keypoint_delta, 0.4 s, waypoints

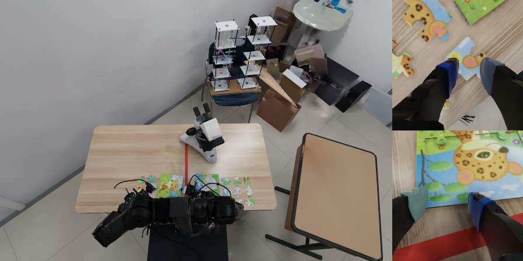R -89 1314 334, -84 49 24, 27 -1 96, 40. L -261 1281 299, 24 94 25, 73 -1 -68, 21. Camera 1329, 0 86 51, 100 -1 0

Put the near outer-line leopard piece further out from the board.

R512511492512520489512520498 L521500528506501466522500489
